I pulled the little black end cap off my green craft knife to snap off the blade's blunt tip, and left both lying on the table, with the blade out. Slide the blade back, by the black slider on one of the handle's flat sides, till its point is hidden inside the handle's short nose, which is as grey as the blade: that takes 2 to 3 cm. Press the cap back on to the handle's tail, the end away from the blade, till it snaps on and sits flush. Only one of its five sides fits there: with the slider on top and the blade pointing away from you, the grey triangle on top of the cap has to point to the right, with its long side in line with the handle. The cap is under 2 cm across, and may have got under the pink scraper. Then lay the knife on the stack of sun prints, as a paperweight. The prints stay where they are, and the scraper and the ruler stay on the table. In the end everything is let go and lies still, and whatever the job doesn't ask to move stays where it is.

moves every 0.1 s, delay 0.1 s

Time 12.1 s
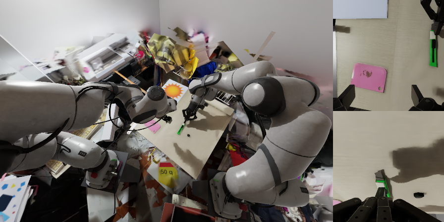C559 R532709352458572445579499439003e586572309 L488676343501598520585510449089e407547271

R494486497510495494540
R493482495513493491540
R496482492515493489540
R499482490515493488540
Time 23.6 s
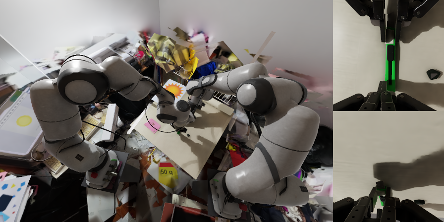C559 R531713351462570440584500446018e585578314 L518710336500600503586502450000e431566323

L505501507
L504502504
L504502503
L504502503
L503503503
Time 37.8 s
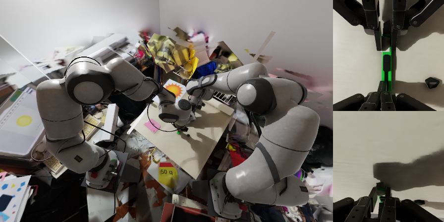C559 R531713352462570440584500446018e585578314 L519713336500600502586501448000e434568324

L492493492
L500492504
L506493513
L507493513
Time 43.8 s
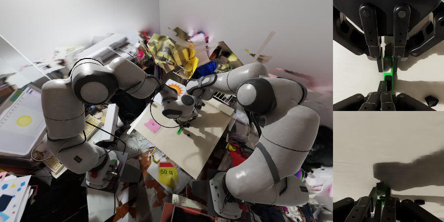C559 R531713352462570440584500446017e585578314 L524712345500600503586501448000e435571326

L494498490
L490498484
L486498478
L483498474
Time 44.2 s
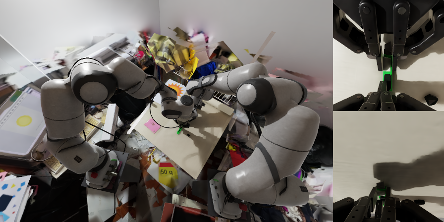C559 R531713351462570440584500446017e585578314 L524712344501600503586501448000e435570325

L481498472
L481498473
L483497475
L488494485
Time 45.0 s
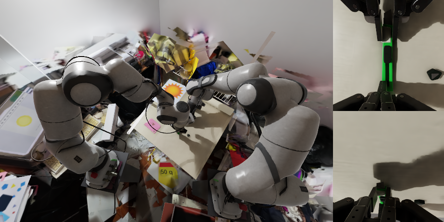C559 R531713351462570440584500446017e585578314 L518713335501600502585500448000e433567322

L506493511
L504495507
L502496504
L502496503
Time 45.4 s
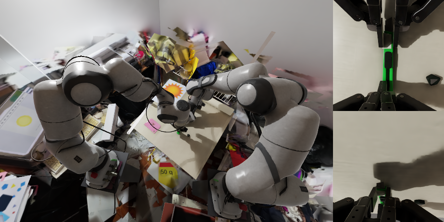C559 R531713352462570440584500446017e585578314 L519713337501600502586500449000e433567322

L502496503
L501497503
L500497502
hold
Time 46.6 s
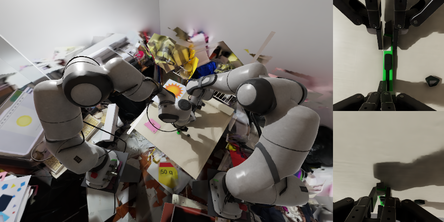C559 R531713352462570440584500446017e585578314 L519712338500600503586502449000e434567322

L496493501502500500528
L493487501503500500528
L498489507502500500526
L501493510501500500516
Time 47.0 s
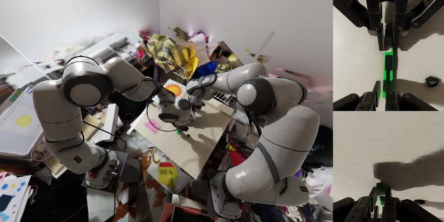C559 R531713352462570440584500446017e585578314 L520710339500600504586502449022e433566322

L504499512500500500506
L507503512
L508505511
L510507508498500500500
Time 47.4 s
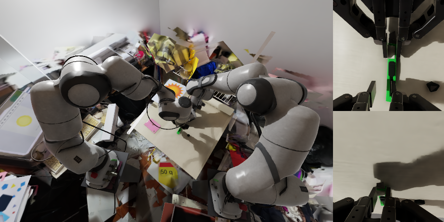C559 R531713352462570440584500446017e585578314 L520709342500600505586503449028e433566321

L510509506
L510510506
L510510505
L508510503
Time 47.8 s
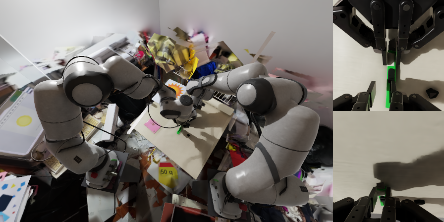C559 R531713352462570440584500446017e585578314 L522709345500600505586502449028e434567323

L506510501
L504509500
L503507500
L503506500
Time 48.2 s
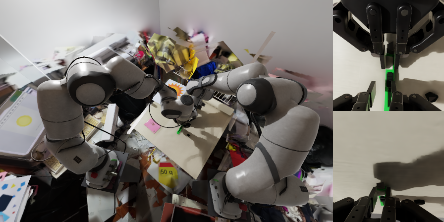C559 R531713352462570440584500446017e585578314 L523710345500600504586502449028e435569324

L503506500
L502505500
L502504500
L501502500
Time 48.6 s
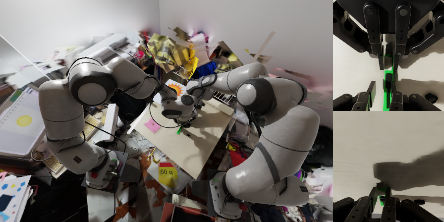C559 R531713352462570440584500446017e585578314 L524711345500600503586502449028e435569324

hold
hold
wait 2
L502501500498501501500
L505503499496502501500
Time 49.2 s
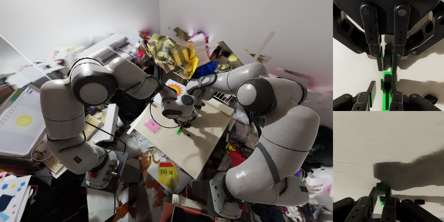C559 R531713352462570440584500446017e585578314 L524712345500600503586502448028e436570325

L505503499496502501500
L505504497496501500500
L503504496497500499500
L502502496497499499500
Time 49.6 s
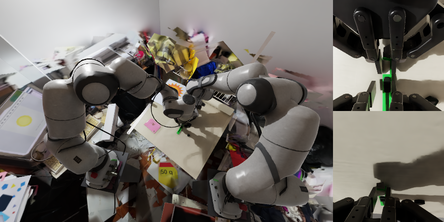C559 R531713352462570440584500446017e585578314 L525713345499600502584502446028e436571326

L502501496
L502500497
L502500497
L501500497
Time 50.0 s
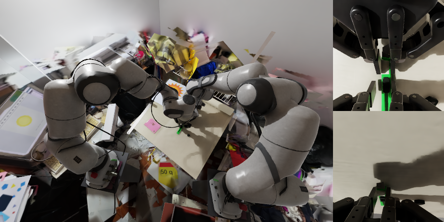C559 R531713352462570440584500446017e585578314 L525713345499600501585502447028e437572326

hold
hold
hold
L500500500500500500472
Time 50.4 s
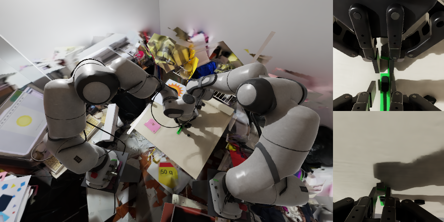C559 R531713352462570440584500446017e585578314 L525713345499600500585501447028e436572327

L500500500500500500472
L501500500500500500475
L500500500500500500485
L499500501501500500489
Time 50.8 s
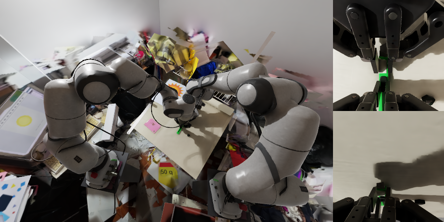C559 R531713352462570440584500446017e585578314 L525713344499600499585500447011e436572327

L499500501501500500489
L499500501501500500489
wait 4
L496501497
L494501492
L490501486
L486501481
L483501476
L480501473
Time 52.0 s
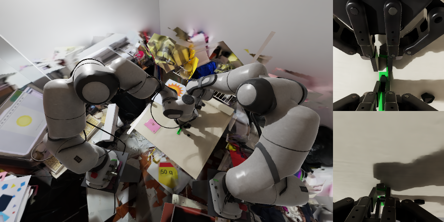C559 R531713351462570440584500446017e585578314 L525713342500600499585499447011e436571326

R500500502 L479501471
R500500502 L479501471
R500500502 L483501477
R500500502 L486501482
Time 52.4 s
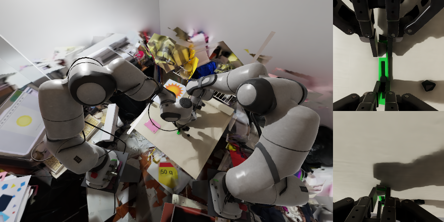C559 R531713351462570440584500446017e585578314 L521713337500600500585499447011e435569324

R500500502 L493500494
R500500503 L498500502
R501500503 L499500502
R501500503 L499500502
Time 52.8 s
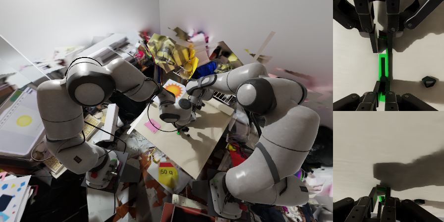C559 R530713351462570440584500446017e585578314 L521713337501600500585499447011e435568323

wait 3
L498501499
L498501499
L498501499
L498501499
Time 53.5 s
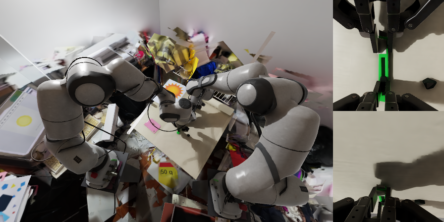C559 R531713352462570440584500446017e585578314 L521713338501600500585499447011e435568323

L498501499
L498501499
L498501499
L498501499
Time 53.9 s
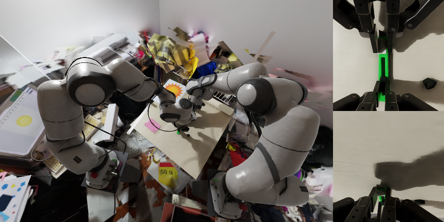C559 R531713352462570440584500446018e585578314 L521713338500600500585500447011e435568323

L498501499
L498501499
L499499500499499501514
L499498501499499500511
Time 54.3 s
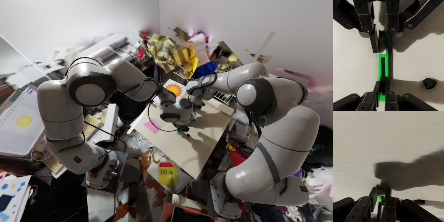C559 R531713352462570440584500446018e585578314 L521713338500600500585500447011e435568323

L498489496499499500528
L501478491499500499520
R498500498 L505472489500485498515
R497500497 L508468490501470497506
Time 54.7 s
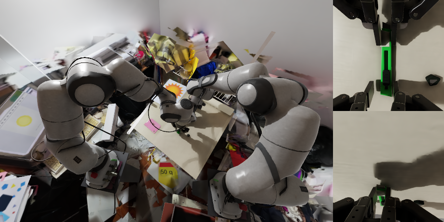C559 R531713352462571441584500446017e585578314 L520712335496600499586503450040e435567322

R497500497 L510469492502455497500
R497500497 L512472493502446497500
R497500498 L516477494502441497500
R497500498 L520480496502438497500
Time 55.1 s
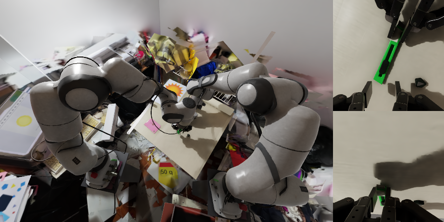C559 R531713352462571440584500446017e585578314 L522707332497600498599503490040e435565317

R498500498 L524483498502437497500
L528485500502437497500
L531488501502436498500
L533490501502436498500
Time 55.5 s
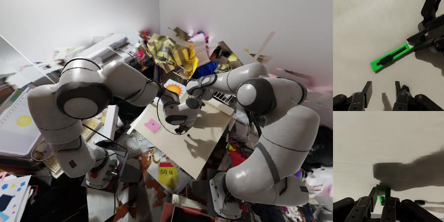C559 R531713352462570440584500446017e585578314 L527704330497600499581503559040e438564311

L535493502502436497500
L537496502501436497500
L535500503501440497500
L534502504500443497500
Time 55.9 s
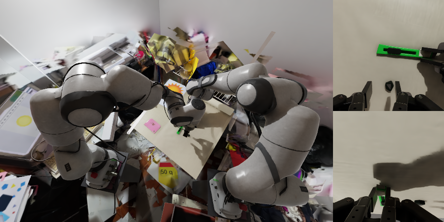C559 R531713352462570440584500446017e585578314 L534702328498600500529501596040e443565305

L529502505500453497500e531511454
L526501505501462497500e532512441
L522498504502475497500
L519497505503487497500
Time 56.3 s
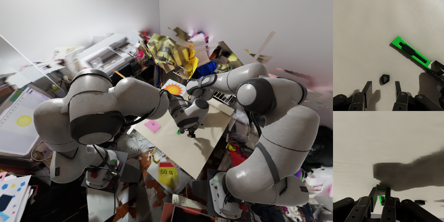C559 R531713352462570440584500446017e585578314 L538703327498600498487502599040e449567296

L515499508502494497500
L510500513501496498500
L508500515501498498500
L508499512501498497500
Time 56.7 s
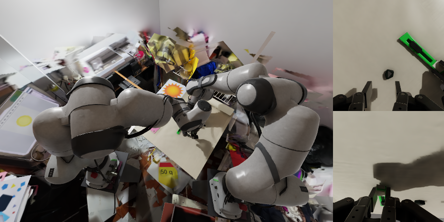C559 R531713352462570440584500446017e585578314 L540703327498600499482500598040e452568290

L508499508
L506500504
L505501502
L503501502
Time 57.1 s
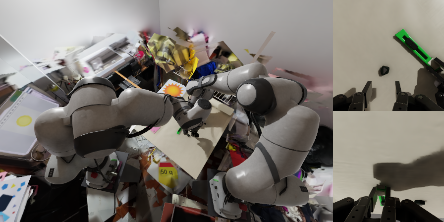C559 R531713352462570440584500446017e585578314 L541703329499600500481500598040e452569290

L502501501
hold
hold
hold
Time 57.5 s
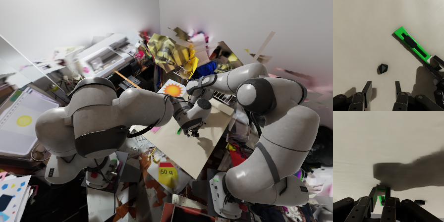C559 R531713352462570440584500446017e585578314 L542703330500600500480500598040e452569290

hold
hold
hold
hold
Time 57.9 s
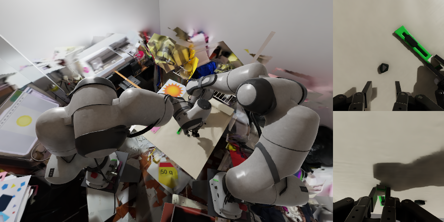C559 R531713352462570440584500446017e585578314 L542703329501600500481500598040e452569291

hold
hold
L496504499
L494508498
L492515498
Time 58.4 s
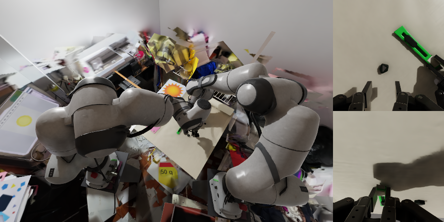C559 R531713352462570440584500446017e585578314 L542704329501600500481500598040e453569290

L492519497e509507487
L494518498500499500500e511509484
L496517499
L499515500
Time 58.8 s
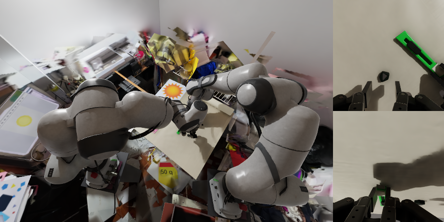C559 R531713352462570440584500446017e585578314 L539708329501600498480502598040e454570289

L500511500
L500509502e510510481
L500508502e511511479
L501507502
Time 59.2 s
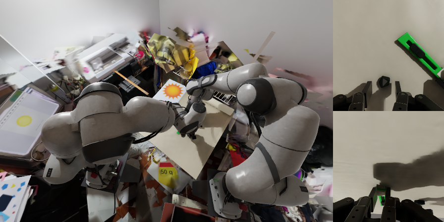C559 R531713352462570440584500446017e585578314 L539712329502600498480502598040e456572287

L502507500
L502506501
L503504502e508510483
L504503503e508510481
